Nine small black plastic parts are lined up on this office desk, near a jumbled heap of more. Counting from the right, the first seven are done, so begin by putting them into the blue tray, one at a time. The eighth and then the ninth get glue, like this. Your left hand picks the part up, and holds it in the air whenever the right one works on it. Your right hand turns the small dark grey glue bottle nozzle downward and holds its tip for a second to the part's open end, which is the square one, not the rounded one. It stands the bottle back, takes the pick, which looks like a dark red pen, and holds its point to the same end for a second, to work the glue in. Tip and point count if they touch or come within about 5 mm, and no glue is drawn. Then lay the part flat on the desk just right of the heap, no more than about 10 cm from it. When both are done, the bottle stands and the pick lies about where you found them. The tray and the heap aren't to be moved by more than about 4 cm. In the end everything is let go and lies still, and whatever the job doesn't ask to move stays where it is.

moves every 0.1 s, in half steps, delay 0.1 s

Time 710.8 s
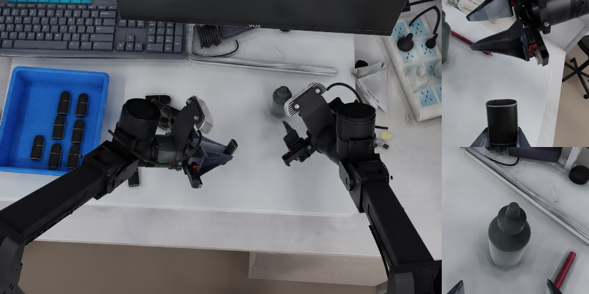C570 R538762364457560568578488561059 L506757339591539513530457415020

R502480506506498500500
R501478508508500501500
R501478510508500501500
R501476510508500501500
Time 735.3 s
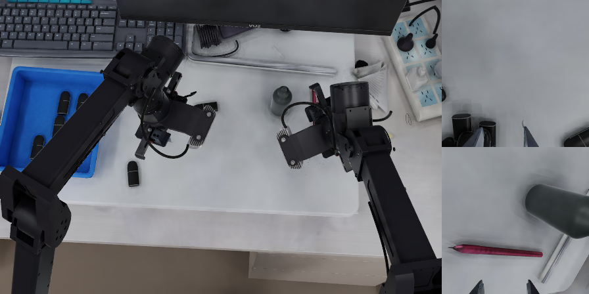C570 R548764359483585550469447579031 L478764354522597494456504410030

R500498500478616568500 L474508476512598505500
R500498502478616568500 L457510465505572510500
R500500500476616568500 L445512460501556514500
R500500500476616568500 L443512461501550514500
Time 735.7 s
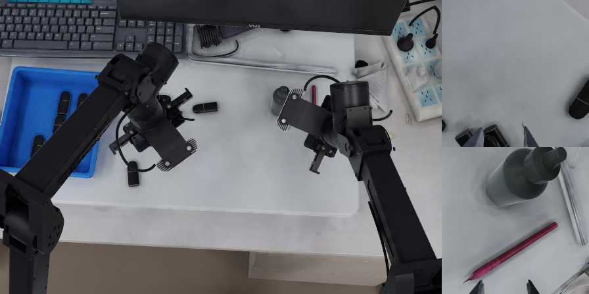C570 R548763360484585550548462579031 L475765350517598491417509445030

R496492494493576559507 L443512461501548514500
R489482491514536547507 L445510460501548514500
R480476500529512538511 L447510462501548514500
R475474512535504533508 L451510466501542514500
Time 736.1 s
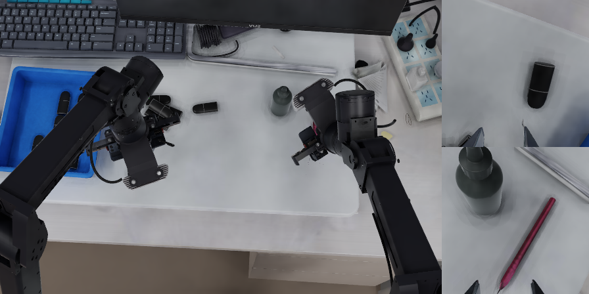C570 R547762358478580556584487552038 L466766344508599490404504471030

R479482514524502522505 L466508475499530510500
R477486516522502520507 L481506486497514506500
R475490518524504520507 L491506489496506504500
R475494516522502522500 L491504489496502504500
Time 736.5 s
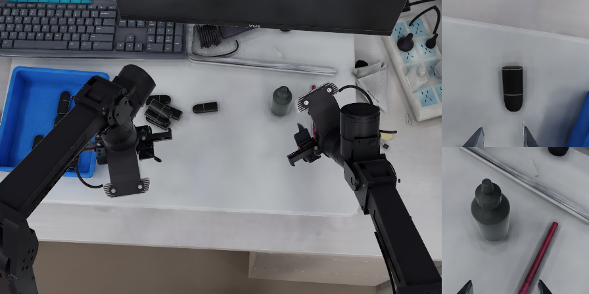C570 R544760360468567567587492549048 L462766342503600491401502486030

R483490513517502515500 L491504489496502504500
R485488511515502513506 L491504489494502504500
R485494511513502513506 L493506489494502504500
R483494511515500513500 L493504489494502504500
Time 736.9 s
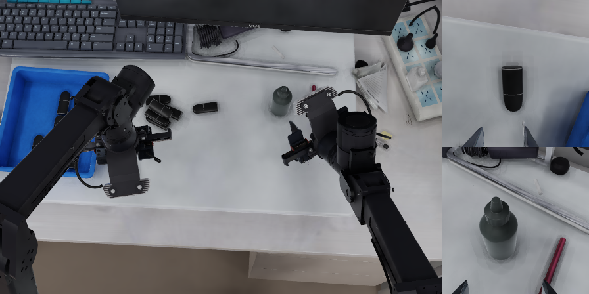C570 R541760362463557573588496547054 L462766342503600492401502486030

R483494511515500513500 L493504491494502504500
R483498509513500513500 L493504489494502504500
R489496507509502509500 L493506491494502504500
R494496504504502506500 L493506489494502504500
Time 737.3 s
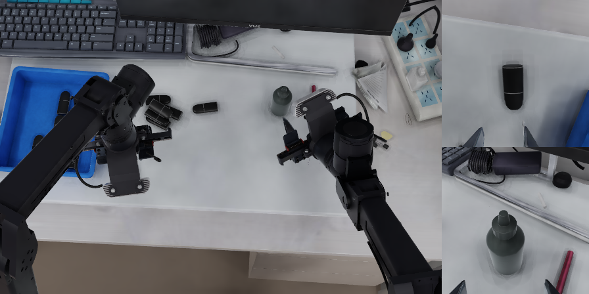C570 R538759363460549577588498547055 L462766342503600492401502486030

R498496504 L493506489494502504500
L493506489494502504500
L493506489494502504500
L493506489494502504500
L493506491496500504500
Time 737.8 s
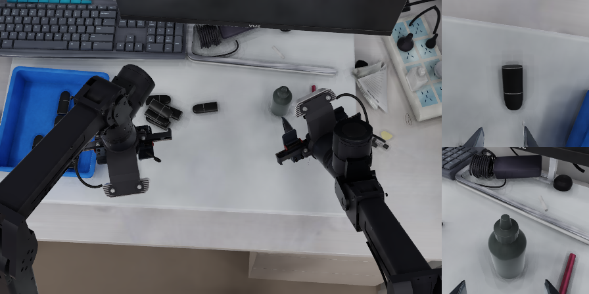C570 R538759363459547578588499547055 L462766342503600492401502487030

L495506492
L498504496
hold
hold
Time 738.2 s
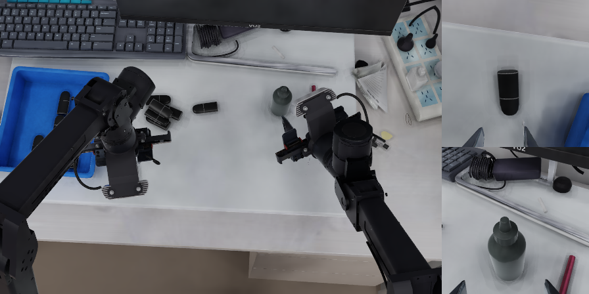C570 R538759364459547578589499546055 L461767341502600491401500487030

hold
R489510517 L500526498490500499506
R481520534 L500550496482500497506
R478524544 L502566494478500496506
R480518548 L503562494480502496500
R481512542 L506544496488502495500
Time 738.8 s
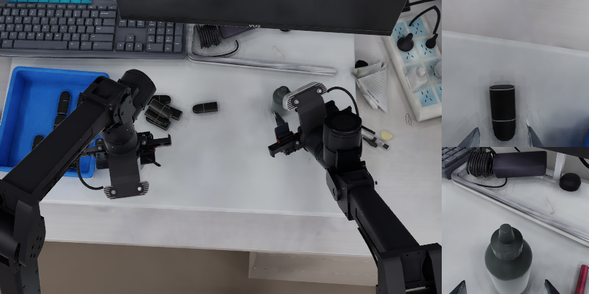C570 R534764369459548577588500547055 L460776340501598480401499487036

R485510535 L506530496494500497500
R490504525 L504512500
R494502519 L502504500
R497496512502500500495
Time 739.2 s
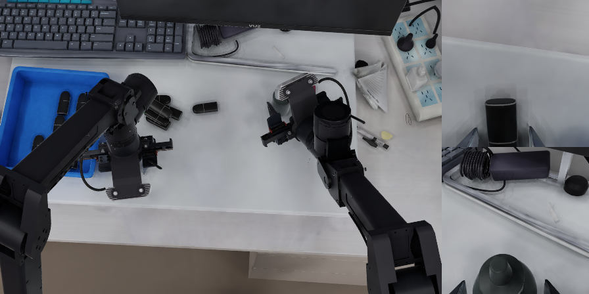C570 R531767375459548578588500547055 L461781339502597477401499487037

R498494506502500500495 L502502500
R500494504502500500471 L504502500500500498472
R500496504502500500474 L504502500500500498472
R500494504502500500484 L500502500500500498483
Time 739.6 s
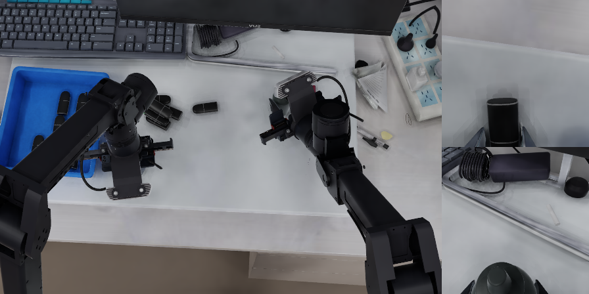C570 R531767375459548578588500547040 L461781339503597477401500487023

R500494502502500500488 L500502498498500500491
R500494502502500500488 L500502498498500500491
R500496502502500500488 L500502498498500500490
R500476502 L498476500504500500490
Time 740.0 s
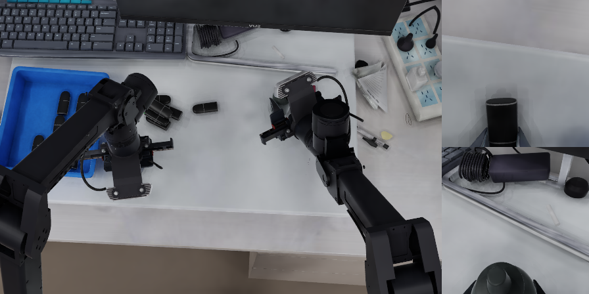C570 R531767375459547578588500547038 L461781339503597477401500487020

R500458502 L498450500510500501490
R483428493510492505490 L519416512522490504490
R467404485521484510490 L542398523529480508490
R471430486517486509490 L531434515519482506490
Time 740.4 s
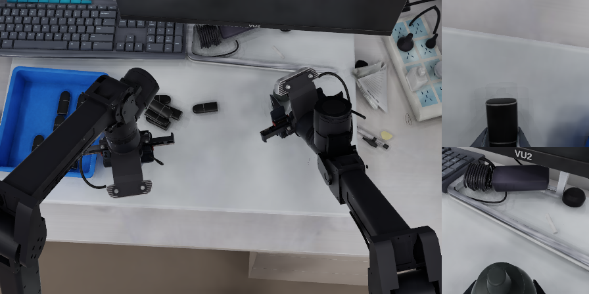C570 R530760375457545578587500548038 L464771341502599486401499485020

R485464493508492503490 L508474503506488503490
R498490498 L492498499500494502490
R500492500 L496498500
R500490502
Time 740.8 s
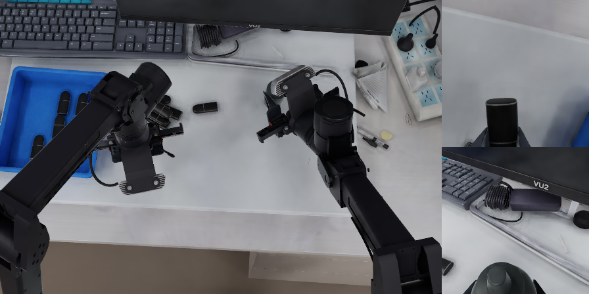C570 R527754373452540578585500553038 L466765342500600491402498480020

R500490502 L498496502
R500488502 L498496502
R500488502 L498496502
R500488502 L498496502
R500488502 L500496502
R500490502 L500496500
R500490502
R500492500
R500492500
R500492500
R500494500
R500494500
R500494500
R483476493512492505490 L510494505497490488490
R467458487523482508490 L521490508494480474490
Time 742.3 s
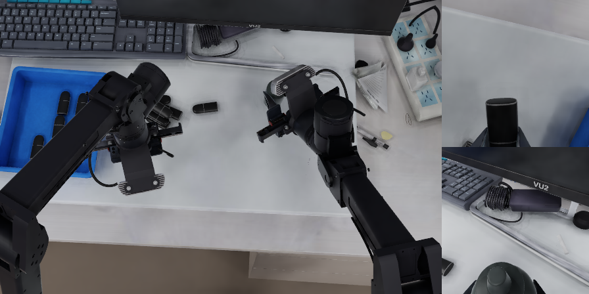C570 R527754373452540578585500553038 L466765342501600491402499478020

R452444482531476511490 L529484510491472465490
R450440480533474511490 L533484511493470462490
R452442478533476511490 L525488506486434477490
R454442478533476511490 L516494503477400494490
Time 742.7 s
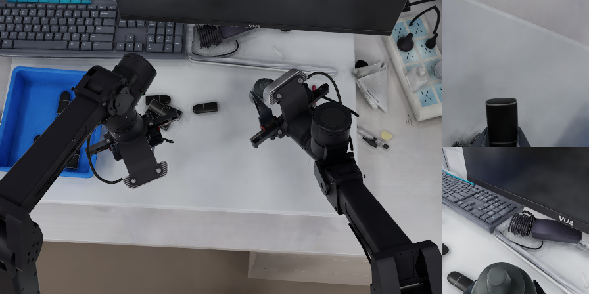C570 R519746370439524576577496563038 L469763344520597489410514459020

R452440478533476511490 L518492503475414488490
R452442478533474511490 L527488508482442473490
R454450478533474509490 L533484511489462463490
R454452478531476510490 L535482513493468460490
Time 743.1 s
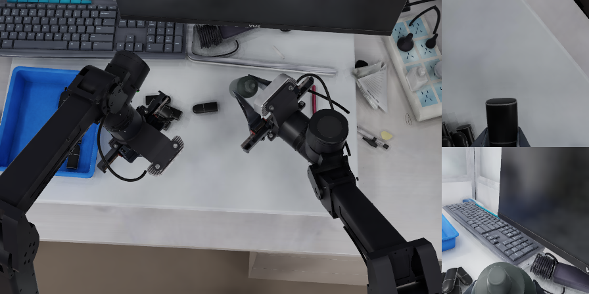C570 R510735366427505568567488573039 L471762345534594489439513422020

R454448480531476511490 L537480513493472460490
R454444478533476511490 L537478513493472458490
R456448478531476511490 L535478515493472458490
R456448478531476511490 L535476515493472458490
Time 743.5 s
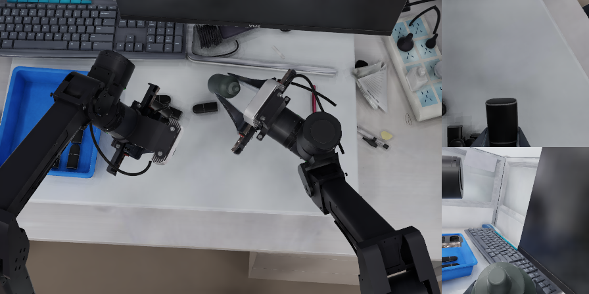C570 R501727362417488555556477579039 L476760346555583494458520411020

R473466486557494487490 L538476517493470458490
R489484493585512463490 L537476515495470458490
R500496500604526447490 L536474517495472458490
R500500502610528443490 L536472519495472458490
